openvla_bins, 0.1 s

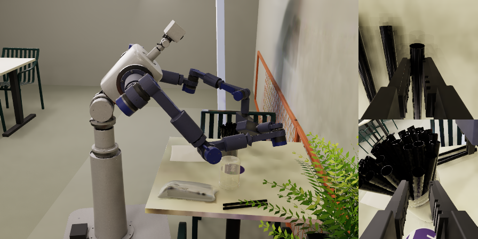R 321 61 1961, -40 12 91, 89 26 36, 16. L 374 117 2236, 1 94 34, 27 33 -91, 9. Base. Camera 912, 0 -94 -34

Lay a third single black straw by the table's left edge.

126 129 132 128 128 128 54 128 130 128 128 128 128 20 128 128 128
